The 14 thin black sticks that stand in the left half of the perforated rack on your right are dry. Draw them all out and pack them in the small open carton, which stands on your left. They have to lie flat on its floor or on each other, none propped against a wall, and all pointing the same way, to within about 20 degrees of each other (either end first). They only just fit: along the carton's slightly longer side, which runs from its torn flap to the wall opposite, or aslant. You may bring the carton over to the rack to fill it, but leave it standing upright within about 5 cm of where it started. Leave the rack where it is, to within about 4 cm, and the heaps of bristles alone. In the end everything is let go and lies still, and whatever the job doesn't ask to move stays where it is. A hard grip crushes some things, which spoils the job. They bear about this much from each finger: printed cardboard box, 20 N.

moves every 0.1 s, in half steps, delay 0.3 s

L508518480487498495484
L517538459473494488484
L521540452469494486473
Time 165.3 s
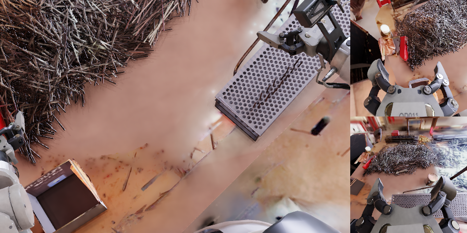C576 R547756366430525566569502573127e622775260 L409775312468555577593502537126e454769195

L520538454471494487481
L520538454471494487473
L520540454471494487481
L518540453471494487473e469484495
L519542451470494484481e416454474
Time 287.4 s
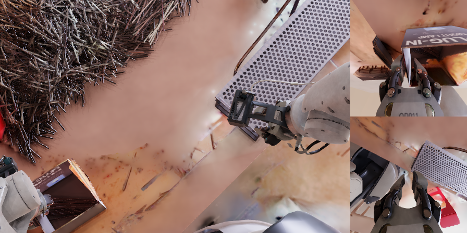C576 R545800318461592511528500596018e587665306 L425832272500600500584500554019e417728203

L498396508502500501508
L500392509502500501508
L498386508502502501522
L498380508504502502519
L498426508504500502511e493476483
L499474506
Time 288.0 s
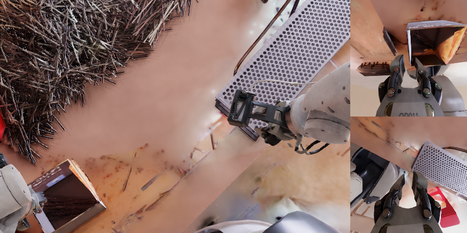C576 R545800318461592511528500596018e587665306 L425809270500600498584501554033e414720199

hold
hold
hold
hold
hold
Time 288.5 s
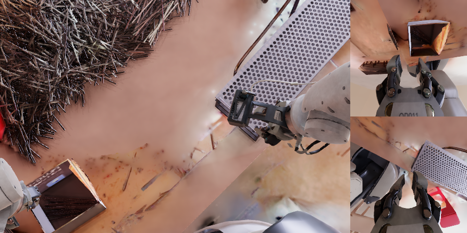C576 R545800318461592511528500596018e587665306 L424800271500600499584501554044e412716197

hold
hold
hold
hold
hold
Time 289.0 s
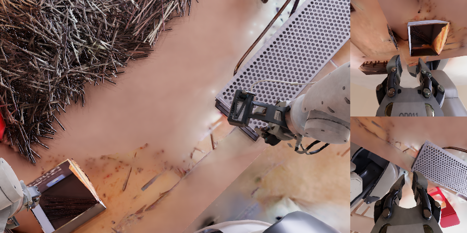C576 R545800318461592511528500596018e587665306 L424800271500600500584501554044e412716197

hold
hold
hold
hold
hold
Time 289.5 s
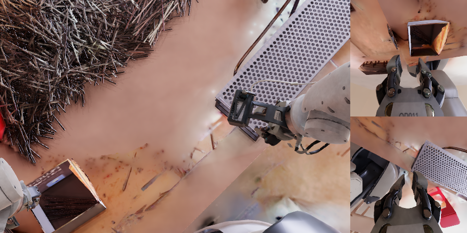C576 R545800318461592511528500596018e587665306 L424800271500600500584501554044e412716197

done
